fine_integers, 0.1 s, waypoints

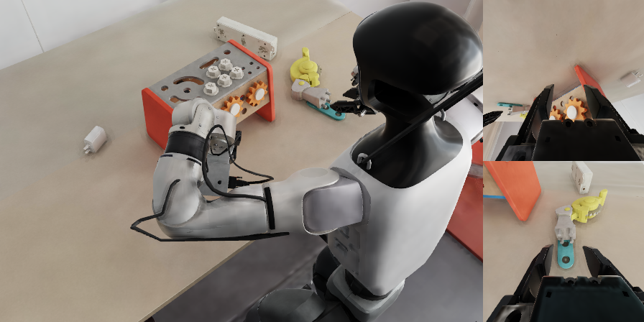R 291 -200 46, 79 24 -56, 29 -96 0, 47. L 264 161 103, 37 -10 -93, 57 81 14, 47. Camera -220 415 780, 52 -35 -78, -55 -83 0
29115,-20025,4644,-26267,-3873,-13952,4740,26355,16136,10310,8713,26114,297,4730

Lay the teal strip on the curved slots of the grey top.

28722,-19751,4243,-26257,-3978,-13775,4832,26141,16159,10043,8659,26266,209,4856
